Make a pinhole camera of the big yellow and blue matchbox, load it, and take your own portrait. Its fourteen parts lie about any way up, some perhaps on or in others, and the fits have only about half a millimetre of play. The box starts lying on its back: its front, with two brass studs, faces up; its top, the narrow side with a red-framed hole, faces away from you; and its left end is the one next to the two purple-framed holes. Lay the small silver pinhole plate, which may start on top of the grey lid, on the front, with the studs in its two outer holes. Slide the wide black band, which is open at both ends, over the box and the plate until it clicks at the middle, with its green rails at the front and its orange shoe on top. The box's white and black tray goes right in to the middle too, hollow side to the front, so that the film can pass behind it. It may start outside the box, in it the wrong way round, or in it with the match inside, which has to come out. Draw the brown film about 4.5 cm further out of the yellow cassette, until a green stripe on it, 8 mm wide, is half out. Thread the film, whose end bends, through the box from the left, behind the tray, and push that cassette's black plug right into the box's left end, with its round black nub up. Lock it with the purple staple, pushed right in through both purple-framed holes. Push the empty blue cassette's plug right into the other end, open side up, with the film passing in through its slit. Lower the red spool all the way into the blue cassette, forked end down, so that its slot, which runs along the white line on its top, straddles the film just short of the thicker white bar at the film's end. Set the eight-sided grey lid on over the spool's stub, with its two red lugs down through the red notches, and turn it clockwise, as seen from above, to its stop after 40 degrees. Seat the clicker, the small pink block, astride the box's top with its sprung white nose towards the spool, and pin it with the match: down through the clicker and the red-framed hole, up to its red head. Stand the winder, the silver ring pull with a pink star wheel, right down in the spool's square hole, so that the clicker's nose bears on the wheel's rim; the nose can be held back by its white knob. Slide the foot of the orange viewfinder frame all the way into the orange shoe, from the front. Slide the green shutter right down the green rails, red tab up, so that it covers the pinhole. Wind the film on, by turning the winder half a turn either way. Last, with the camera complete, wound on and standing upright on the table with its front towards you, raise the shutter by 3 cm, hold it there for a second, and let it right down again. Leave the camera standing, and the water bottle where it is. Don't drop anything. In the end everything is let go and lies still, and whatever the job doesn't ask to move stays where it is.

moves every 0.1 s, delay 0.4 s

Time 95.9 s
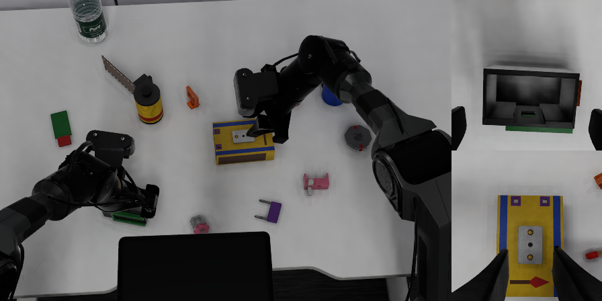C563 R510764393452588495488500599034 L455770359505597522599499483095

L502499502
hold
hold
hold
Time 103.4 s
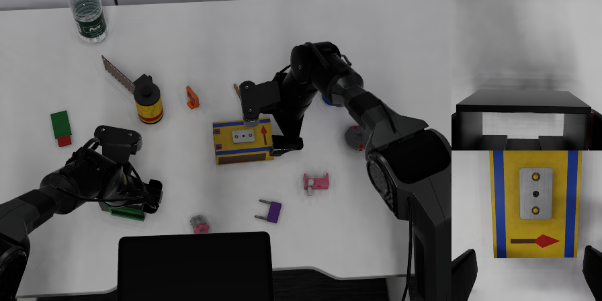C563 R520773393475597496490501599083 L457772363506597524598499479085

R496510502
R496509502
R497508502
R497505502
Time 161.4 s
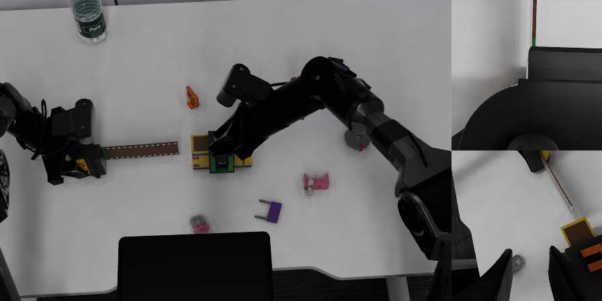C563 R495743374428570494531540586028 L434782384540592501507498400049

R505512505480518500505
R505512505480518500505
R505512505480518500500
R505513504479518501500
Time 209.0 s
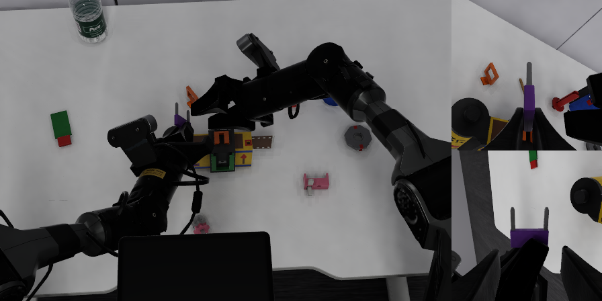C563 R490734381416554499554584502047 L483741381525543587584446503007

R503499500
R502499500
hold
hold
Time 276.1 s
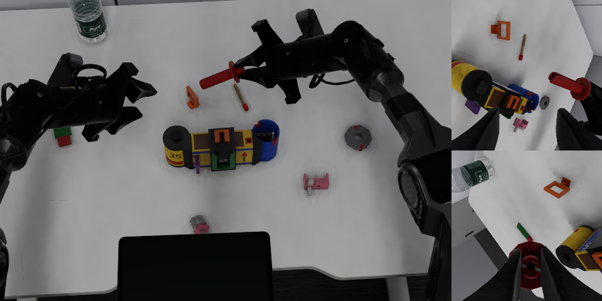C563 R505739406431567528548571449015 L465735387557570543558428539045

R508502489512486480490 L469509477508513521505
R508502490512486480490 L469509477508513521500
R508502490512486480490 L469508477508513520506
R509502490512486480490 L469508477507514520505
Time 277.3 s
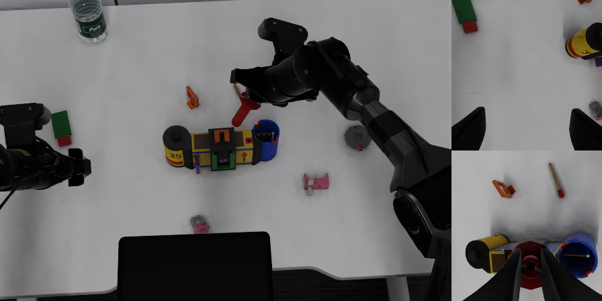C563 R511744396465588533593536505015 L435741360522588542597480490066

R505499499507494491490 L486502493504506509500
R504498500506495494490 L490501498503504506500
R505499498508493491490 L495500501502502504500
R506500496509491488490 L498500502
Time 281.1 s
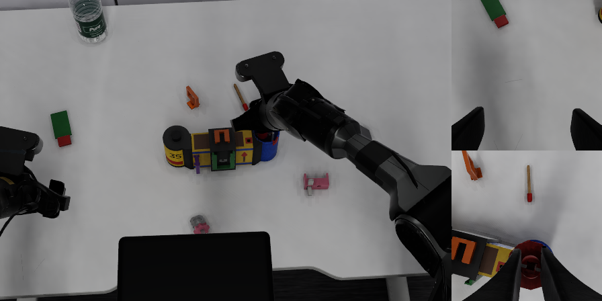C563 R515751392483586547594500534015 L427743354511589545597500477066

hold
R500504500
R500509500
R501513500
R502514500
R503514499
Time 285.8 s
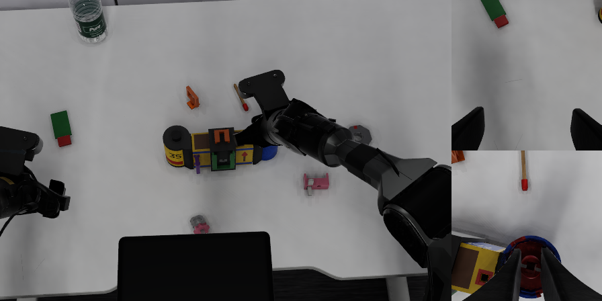C563 R517765393485586548595499533015 L427743354511589545597500477066

R500500500500500500514
R500500500500500500506
hold
hold
hold
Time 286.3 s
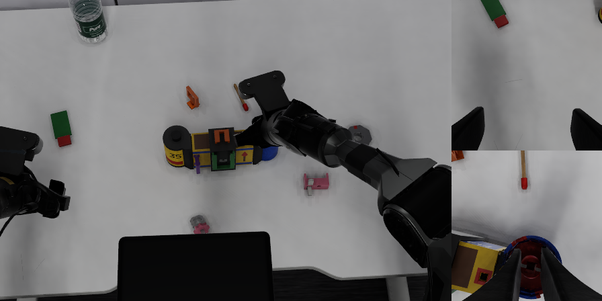C563 R517765392485587548594499533016 L427743354511589545597500477066

hold
hold
R501490496
R503481491
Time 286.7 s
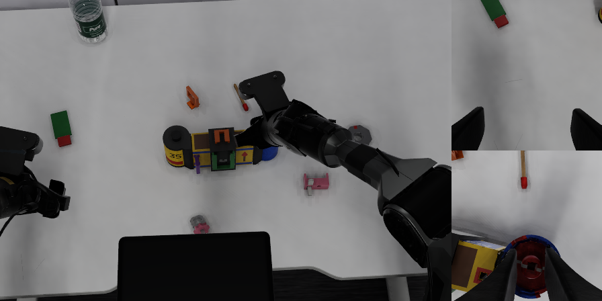C563 R517765392485587548594499533021 L427743354511589545597500477066

R505473488
R505469485
R504479488
R502488493
R500494497
R500495498
R499495498
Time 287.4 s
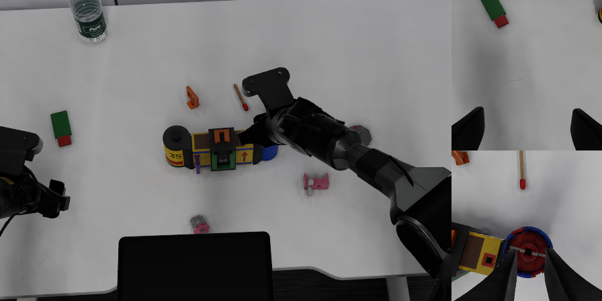C563 R518757389485586548595498532021 L427743354511589545597500477066

R499495498
R499495499
R499496500
R500498500
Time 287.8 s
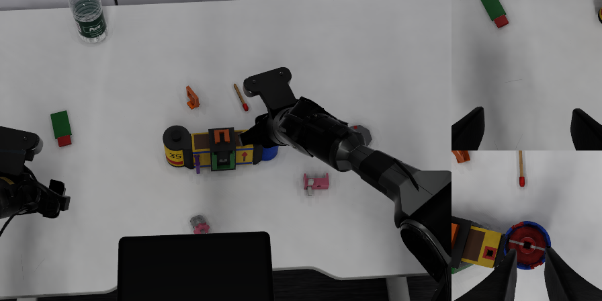C563 R519757389485587548595498532021 L427743354511589545597500477066

hold
hold
hold
hold
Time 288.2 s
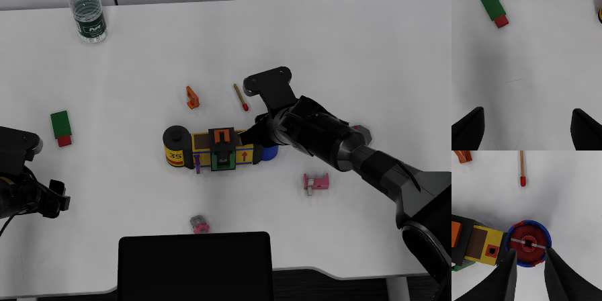C563 R519755388485587548595499532021 L427743354511589545597500477066

R514505501498501500509
R528510503496502499509
R540515504494504498506
R532513504495503499500
R532513503495503499511
R535514503494503499510
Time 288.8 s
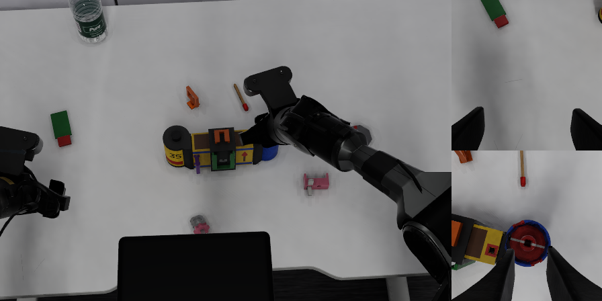C563 R521756388485587547595499532029 L427743354511589545597500477066

R541517504493504499505
R532513503495503499500
R532515502494504498511
R536518501493504498511
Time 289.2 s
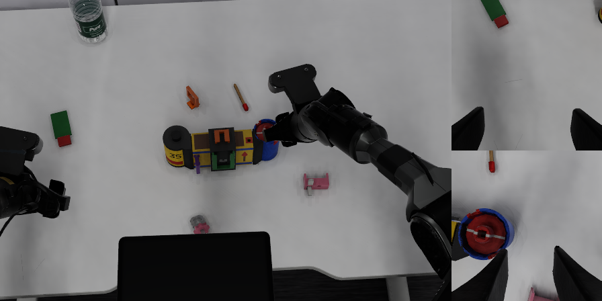C563 R531759390488590542596499529037 L427743354511589545597500477066

R541521501491504498506
R534519500492503498500
R528517499493503498510
R525515499494503499510
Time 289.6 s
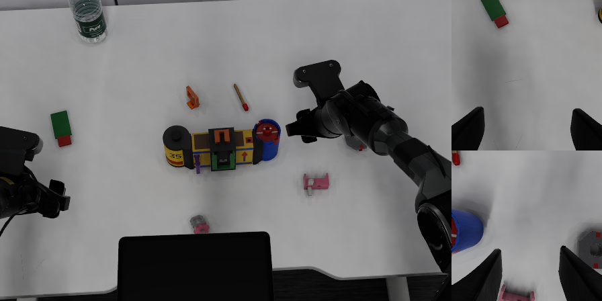C563 R543762393491592538597499526049 L427743354511589545597500477066

R523513500495503499505
R521512500495503499500
R517510500496502499500
R514509500496502499500
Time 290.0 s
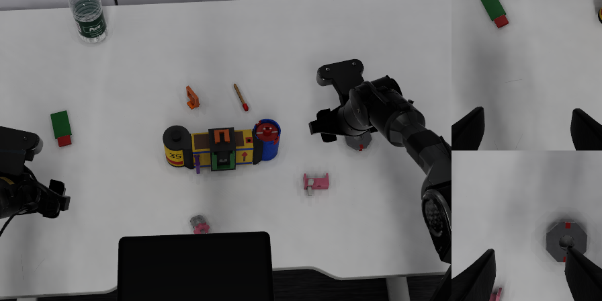C563 R552766393493594532597499523058 L427743354511589545597500477066

R512508501497502500500
R512508501497502500500
R512507501497502500500
R512507501497502499500
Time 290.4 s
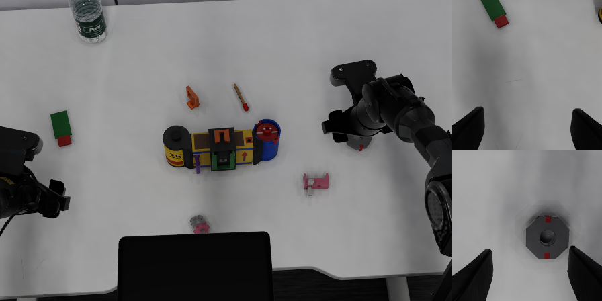C563 R557768394495596529598499521059 L427743354511589545597500477066

R509506500
R506506500
R504505500
R504505500
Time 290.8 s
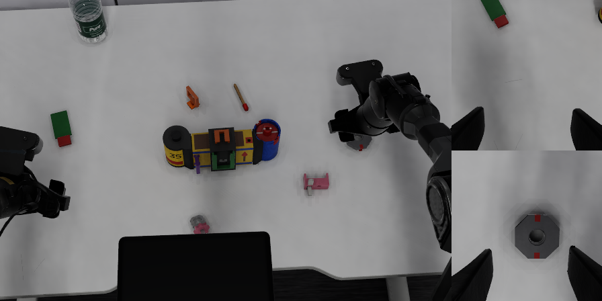C563 R560769394495596527598499520059 L427743354511589545597500477066

R504505500
R504504500
R503503500
R502502500
hold
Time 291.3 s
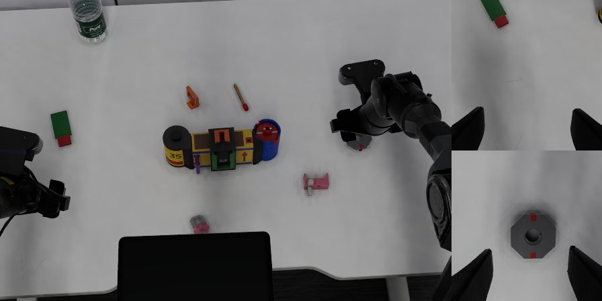C563 R561769394496596527598499519059 L427743354511589545597500477066

hold
hold
hold
R500509502
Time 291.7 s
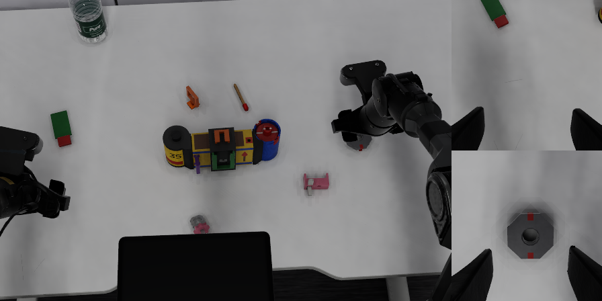C563 R562770394496597526598499519059 L427743354511589545597500477066

R500516503
R500516504
R500516504
R501515503
R501514503
R501511502
R500510502
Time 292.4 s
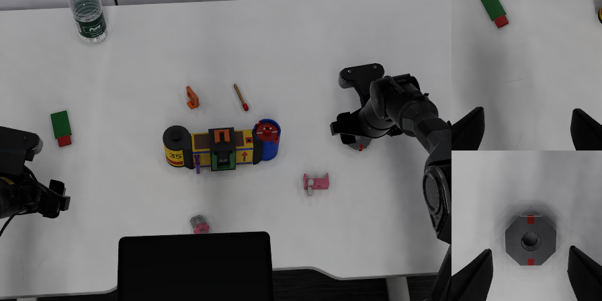C563 R561775395496597524598499519059 L427743354511589545597500477066

R500510502
R500510502
R500510502
R500506501
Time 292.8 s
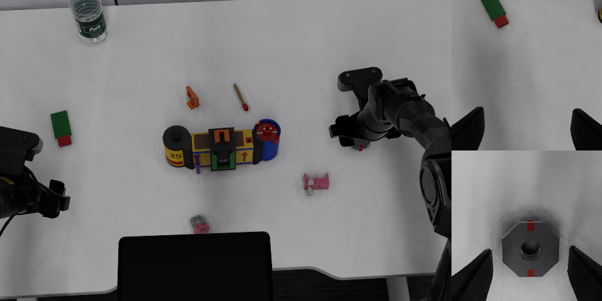C563 R562778395496597525598499518059 L427743354511589545597500477066

R501504501
R501502500
R500502500
R500502500
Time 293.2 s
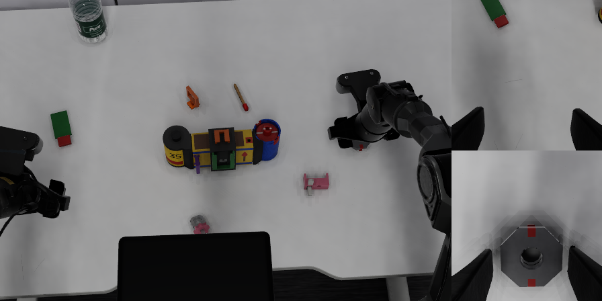C563 R561781396496597525598499519059 L427743354511589545597500477066

hold
hold
R500501500501499500477
R500500500501499500477
R500500500500500500488
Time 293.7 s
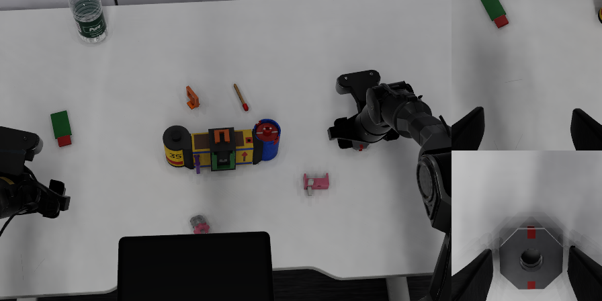C563 R561781396496597525598499519059 L427743354511589545597500477066

R500500500500500500489
R500500500500500500489
hold
R500492500
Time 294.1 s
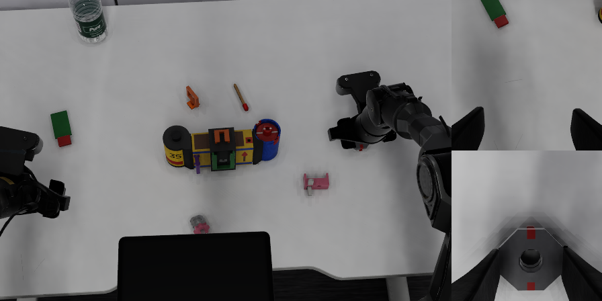C563 R562782396496597526598499519047 L427743354511589545597500477066

R500485500
R500479499
R500473500
R499478501
R499485501
R499492500
R499493500
R499493501
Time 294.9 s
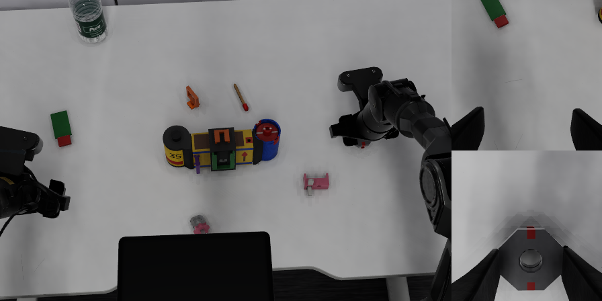C563 R562777396496597525598499519047 L427743354511589545597500477066

R499494501
R499496501
hold
hold
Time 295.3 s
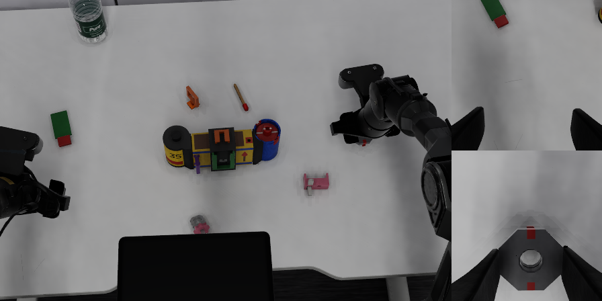C563 R562775396497597525598499519047 L427743354511589545597500477066

hold
hold
R490489499500496501490 L508504505501506499500
R481477498500493500490 L516508511501512498500
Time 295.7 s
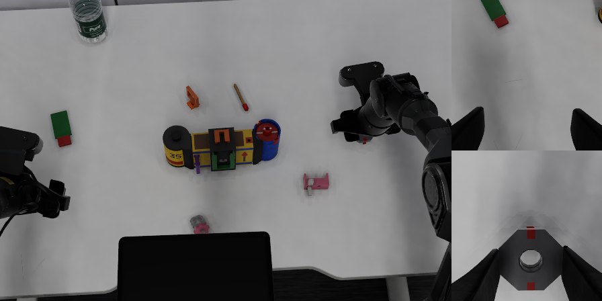C563 R562774396497597525598499519047 L427743354511589545597500477066

R476472498500491500490 L520509514502515498500
R469473496500489500490 L523510515502516498500
R465477495500487500490 L523510515503516498500
R465481495500487500490 L522509515503515498500
R462483495500486500490 L522509516503516498500
R460484495499485500490 L524509517503517498500
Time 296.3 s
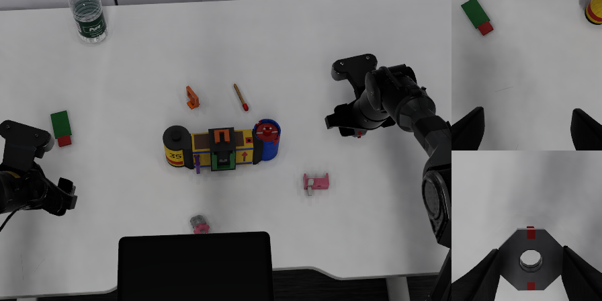C563 R556766396494596526596499527047 L432746358519588543593498464066

R463486495499486500490 L522507517504516498500
R462488495499485500490 L523506517504516497500
R460491495499485500490 L523506518504517497500
R463494495499486499490 L522506517503516498500
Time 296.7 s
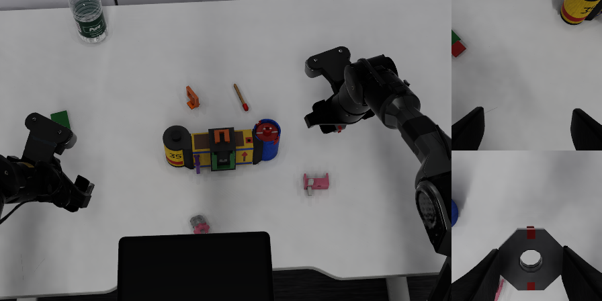C563 R546760395491596525592499540047 L439750362527588540586496449066

R461500495499485499490 L523506517504516498500
R459505495498484499490 L525508518504518498500
R465508495498487499490 L522506516503515498500
R474515496498490499490 L524507517503517497500
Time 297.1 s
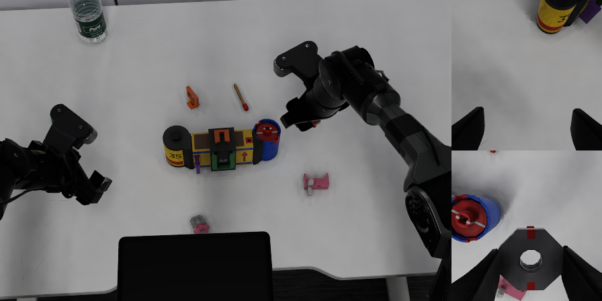C563 R531754393485596524583499556047 L447754367538586535573495432066

R482522497499494499490 L528509519503520497500
R490519499499496500490 L532511520503524496500
R494513501 L535511519503525496500
R497509500 L525506511502517496500
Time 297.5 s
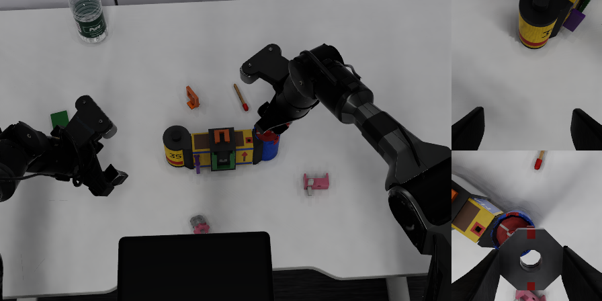C563 R521754391483596521574499567047 L453757372544584530561496421066

R498507500 L523505509501516497496
R498507500 L522504509501515497500
R498507500 L522504509501516497500
R498506500 L515502504501511497500
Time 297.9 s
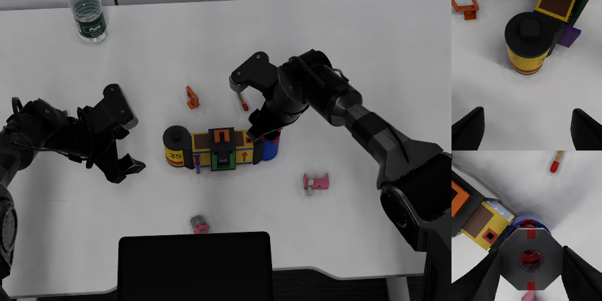C563 R518758391482596519571499571047 L462763381553582521539499408066

R499504500 L513501503500510497500
R499502500 L513500503500509497500
L513500503500509497500
L512500502500508498500
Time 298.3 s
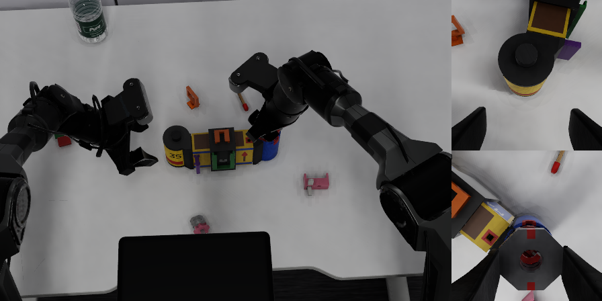C563 R518759391482596519571499571047 L467765385556581514525499403063

L511499501500507498500
L510499501500507498500
L510499501500507498500
L509499501500507498500
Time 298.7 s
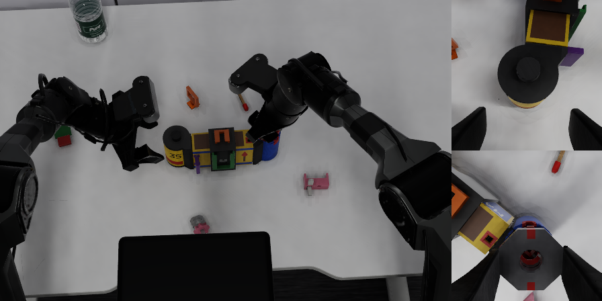C563 R518759391482596519571499571047 L470767387559580510518500402063

L506498499499505499500
L504497497499503499500
L502496496
L502497496
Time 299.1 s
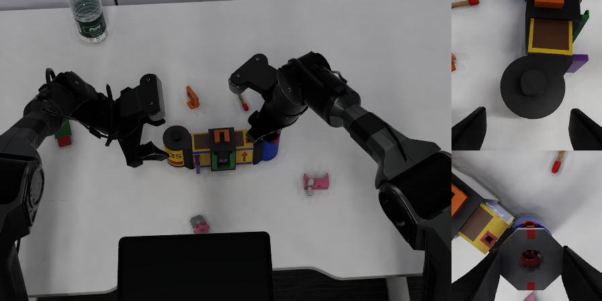C563 R518759391482596519571499571047 L473768389560580508512500401063

L502497496
L502497496
L502497497
L501497498
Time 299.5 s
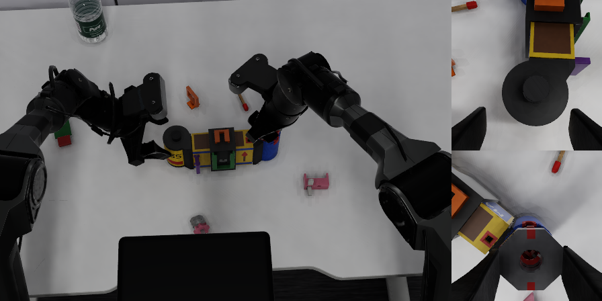C563 R518759391482596519571499571047 L473768389560580507511500401063

L500498500
L500498500
L500498501
hold
hold
